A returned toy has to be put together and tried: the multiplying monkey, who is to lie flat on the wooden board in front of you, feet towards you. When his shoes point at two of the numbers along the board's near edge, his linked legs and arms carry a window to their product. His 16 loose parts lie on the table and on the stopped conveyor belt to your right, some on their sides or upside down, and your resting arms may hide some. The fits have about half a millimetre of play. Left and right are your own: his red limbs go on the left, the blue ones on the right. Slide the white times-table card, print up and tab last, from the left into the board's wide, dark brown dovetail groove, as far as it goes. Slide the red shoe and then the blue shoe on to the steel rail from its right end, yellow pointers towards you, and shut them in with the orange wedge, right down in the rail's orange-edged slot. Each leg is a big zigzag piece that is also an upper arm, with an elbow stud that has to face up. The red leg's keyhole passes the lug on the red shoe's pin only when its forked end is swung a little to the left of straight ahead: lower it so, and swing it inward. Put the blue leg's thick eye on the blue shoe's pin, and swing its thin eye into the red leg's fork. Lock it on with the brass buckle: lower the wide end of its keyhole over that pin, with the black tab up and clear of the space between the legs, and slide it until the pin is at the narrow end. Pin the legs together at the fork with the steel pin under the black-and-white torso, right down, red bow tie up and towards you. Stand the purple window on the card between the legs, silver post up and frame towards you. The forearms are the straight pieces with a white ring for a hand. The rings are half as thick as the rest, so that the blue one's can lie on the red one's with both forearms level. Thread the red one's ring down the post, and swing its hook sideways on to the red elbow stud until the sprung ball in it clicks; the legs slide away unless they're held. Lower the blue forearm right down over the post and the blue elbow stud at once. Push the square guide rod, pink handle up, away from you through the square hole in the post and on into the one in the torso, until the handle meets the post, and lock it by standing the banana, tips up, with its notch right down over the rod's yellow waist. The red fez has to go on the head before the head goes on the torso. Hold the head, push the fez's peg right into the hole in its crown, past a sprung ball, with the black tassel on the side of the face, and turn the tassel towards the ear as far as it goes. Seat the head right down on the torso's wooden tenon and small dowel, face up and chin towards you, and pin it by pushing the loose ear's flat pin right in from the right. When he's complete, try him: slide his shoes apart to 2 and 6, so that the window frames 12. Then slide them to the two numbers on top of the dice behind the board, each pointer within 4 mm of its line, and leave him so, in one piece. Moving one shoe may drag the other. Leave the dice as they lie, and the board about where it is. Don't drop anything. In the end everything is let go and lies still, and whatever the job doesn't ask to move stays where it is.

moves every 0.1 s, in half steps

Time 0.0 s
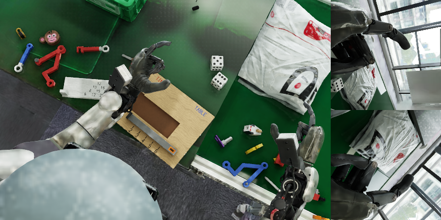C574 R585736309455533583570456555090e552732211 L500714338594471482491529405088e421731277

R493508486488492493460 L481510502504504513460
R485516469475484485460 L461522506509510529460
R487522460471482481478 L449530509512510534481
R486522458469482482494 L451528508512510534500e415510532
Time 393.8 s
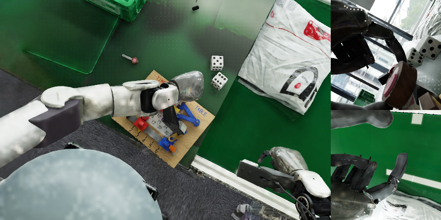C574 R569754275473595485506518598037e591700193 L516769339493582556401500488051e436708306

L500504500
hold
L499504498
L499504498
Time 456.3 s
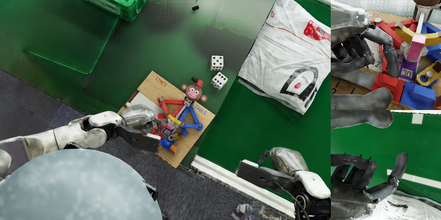C574 R569754275473595485507517598036e580716192 L492776304546580462437499422014e395735280

L495504507
L495504507
L495504509
L495504509
L495504507
L495502504
L499502503
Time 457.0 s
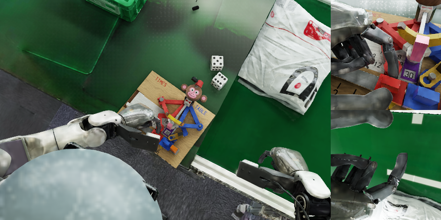C574 R569754275473595485507517598036e580716192 L491776305546581463438499422014e395735280

hold
hold
L497486504
L494472505
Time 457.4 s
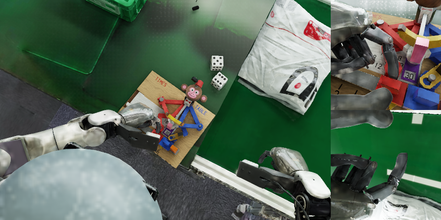C574 R569754275473595485507517598036e580716192 L491774305546581463438499422014e394735280

L486464511
L480464514
L463470529503504505526
L449478538505508511526
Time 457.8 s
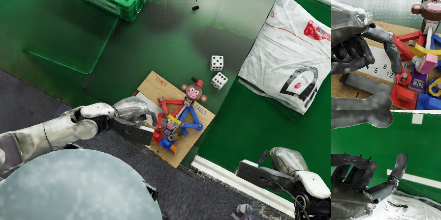C574 R569754275473595485507517598036e580716192 L486768309543582462436498423031e389733283

L444480549506508513514
L467486529503504507500
L466486530505504506500
L454482533504508509500
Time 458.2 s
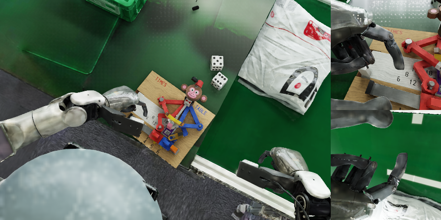C574 R569754275473595485507517598037e580716192 L477765316536585462433495426038e383730289

L444478549505508511500
L467484529503506507500
L467484529505506506500
L455482535504508509500
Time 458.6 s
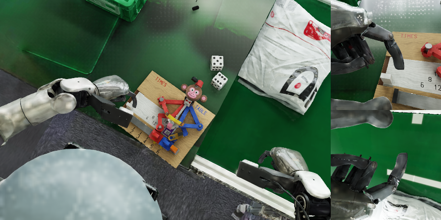C574 R569754275473595485507517598037e580716192 L468761322528588463429493430038e378726295

L444478549507508510500
L467484529505506506500e475472530
L467486529503504507500e476470529
L455482535504508509500
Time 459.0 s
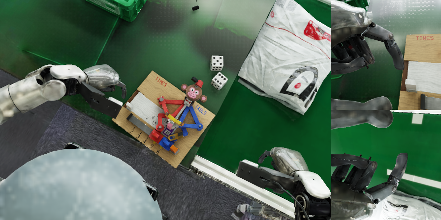C574 R569754275473595485507517598037e580716192 L461758328522590464427491432038e373721301

L445478547505508511500
L466486530503504507500
L466486530503504507500
L455482535504508509500
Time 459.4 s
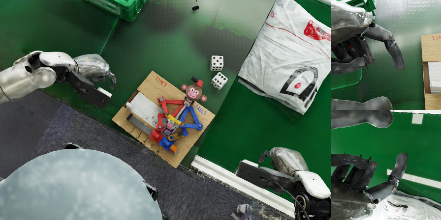C574 R569754275473595485507517598037e580716192 L452754336514593465424488437038e368714306

L448480545505508511500
L466486530503506507500
L472490525503504507500
L472492520503504507500
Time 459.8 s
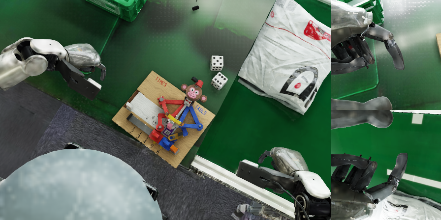C574 R569754275473595485507517598037e580716192 L444752342508594467422485440038e365709309

L473490522504504505500
L477492518502504504500
L482494513502502504500
L486496511502502504500
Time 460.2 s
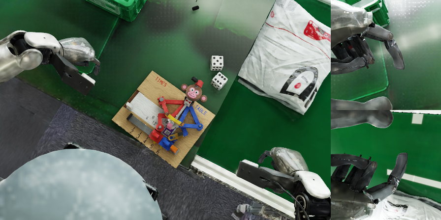C574 R569754275473595485507517598037e580716192 L440750345505595468421484441038e363706311

L488498508
L489498510502500504500
L490498507
L490496507501502502500
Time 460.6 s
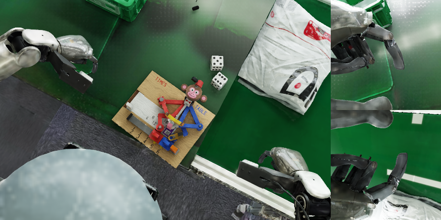C574 R569754275473595485507517598037e580716192 L439749346503595469421484441038e363705311

L490498507
L492500506
L496500502
hold
